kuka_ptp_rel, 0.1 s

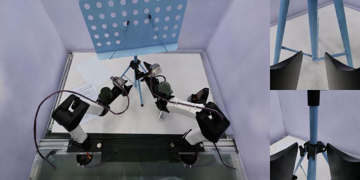R joints 43 84 44 63 13 -5, 361 -27 330, 81 45 37, 48 -88 0, 58. L joints -33 96 29 69 8 -1, 357 44 157, 75 -66 3, -66 -75 0, 45. Camera -165 2 957, 51 0 -86, 0 -100 0

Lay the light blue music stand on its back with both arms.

R: PTP_REL {A1 -0.30, A2 1.24, A3 2.12, A4 -0.91, A5 -0.31, A6 0.12}
R: GRIP(58.3)
L: PTP_REL {A1 -0.22, A2 1.61, A3 2.17, A4 -0.59, A5 -0.21, A6 0.05}
L: GRIP(45.4)
